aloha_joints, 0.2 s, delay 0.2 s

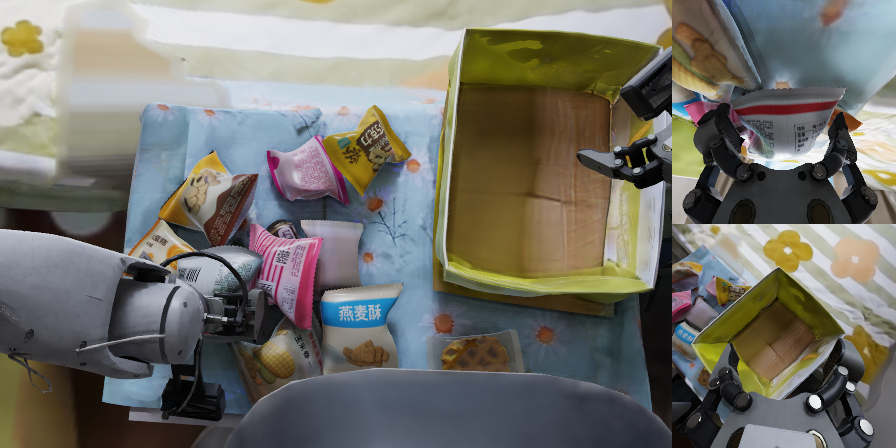R joints -73 -46 89 -108 -33 -29 65, 468 -251 243, 53 52 -67, 71 -71 1, 121. L joints -14 -53 61 -122 118 -32 -13, 242 191 58, 11 -13 -99, 3 99 -12, 120. Camera 198 33 1054, 16 1 -99, 7 -100 0
[-0.250, -0.927, 1.066, -2.128, 2.061, -0.556, -0.221, 0.99, -1.273, -0.807, 1.547, -1.879, -0.578, -0.501, 1.136, 1.00]

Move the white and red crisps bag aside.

[-0.251, -0.931, 1.063, -2.123, 2.059, -0.554, -0.211, 0.91, -1.273, -0.807, 1.547, -1.879, -0.578, -0.501, 1.136, 1.00]
